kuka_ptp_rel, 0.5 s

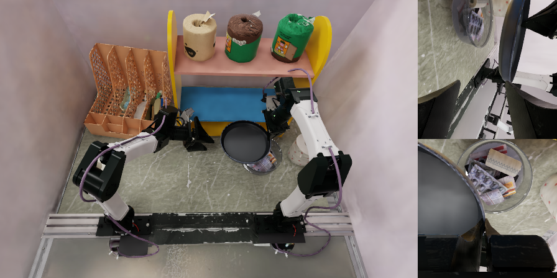R joints 6 95 94 -78 -7 -6, 297 -257 195, 19 15 -97, 22 -97 -10, 2. L joints -29 95 54 9 48 -57, 281 -13 162, 15 -92 -36, -8 -37 93, 68. Camera -175 24 944, 52 -5 -85, -2 -100 4

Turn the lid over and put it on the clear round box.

R: PTP_REL {A1 -0.06, A2 0.26, A3 0.19, A4 -0.23, A5 -0.33, A6 -0.54}
R: GRIP(0.0)
L: PTP_REL {A1 -0.21, A2 9.69, A3 1.35, A4 20.51, A5 9.05, A6 -14.73}
L: GRIP(67.4)
